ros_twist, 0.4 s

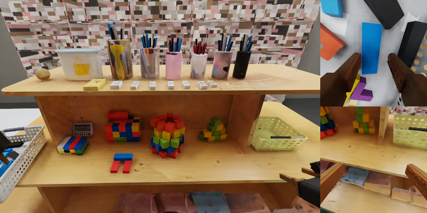R 437 -376 111, 85 24 -47, 26 -96 0, 72. L 522 602 45, 12 -17 -98, 33 -92 20, 30. Base. Camera 132 -3 482, 89 3 -46, 2 -100 -1

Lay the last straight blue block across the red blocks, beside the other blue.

right_twist: {linear: {x: 0.000, y: 0.000, z: 0.000}, angular: {x: 0.00, y: 0.00, z: 0.00}}
right_gripper: {position: 0.072}
left_twist: {linear: {x: -0.009, y: -0.008, z: 0.008}, angular: {x: 0.64, y: -0.36, z: -0.21}}
left_gripper: {position: 0.036}
cmd_vel: {linear: {x: 0.000, y: 0.000}, angular: {z: 0.000}}
